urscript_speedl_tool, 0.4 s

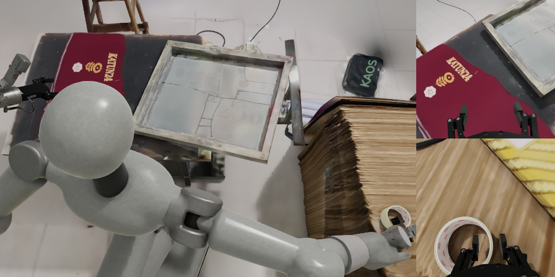R 682 1131 149, 64 73 25, 37 0 -93, 31. L -538 957 611, 55 58 60, 73 1 -68, 71. Camera 1227, 0 92 39, 100 0 0

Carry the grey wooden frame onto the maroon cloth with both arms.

speedl(in_tool([0.025, -0.197, -0.108, 0.17, 0.04, -0.23]), a=5) # right
rq_move(124) # right
speedl(in_tool([0.007, -0.023, 0.127, 0.07, -0.12, -0.15]), a=5) # left
rq_move(0) # left
